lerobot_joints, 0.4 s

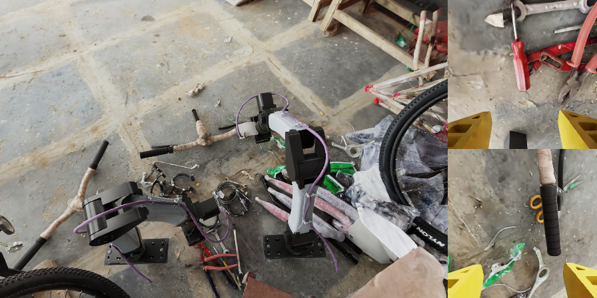R joints 9 118 81 -31 -5 -93, 457 -181 218, 36 14 -92, 90 20 38, 58. L joints -67 94 32 -28 4 -1, 67 79 139, -7 -2 -100, -91 -41 7, 48. Camera -130 -30 1123, 49 -1 -87, -3 -100 -1
{"right_j1.pos": 9.3, "right_j2.pos": 117.6, "right_j3.pos": 80.9, "right_j4.pos": -31.1, "right_j5.pos": -4.6, "right_j6.pos": -92.8, "right_grip.pos": 62, "left_j1.pos": -67.4, "left_j2.pos": 93.8, "left_j3.pos": 31.6, "left_j4.pos": -28.3, "left_j5.pos": 3.9, "left_j6.pos": -1.3, "left_grip.pos": 52}

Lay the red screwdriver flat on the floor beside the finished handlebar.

{"right_j1.pos": 8.9, "right_j2.pos": 113.5, "right_j3.pos": 79.6, "right_j4.pos": -34.5, "right_j5.pos": -4.7, "right_j6.pos": -93.3, "right_grip.pos": 63, "left_j1.pos": -72.9, "left_j2.pos": 99.4, "left_j3.pos": 27.7, "left_j4.pos": -19.3, "left_j5.pos": 0.8, "left_j6.pos": -12.9, "left_grip.pos": 51}
